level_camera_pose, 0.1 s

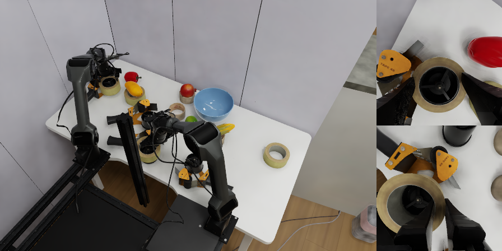R -132 1057 764, -17 95 28, 86 0 52, 19. L -425 1074 1199, -1 96 28, 99 -2 10, 88. Camera 1144, 0 77 63, 100 -1 0
R467764441483595528586500552019 L394769550499596528599498510088

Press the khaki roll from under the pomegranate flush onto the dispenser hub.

R467767442490598517586501550000 L394772547500597523599498511089
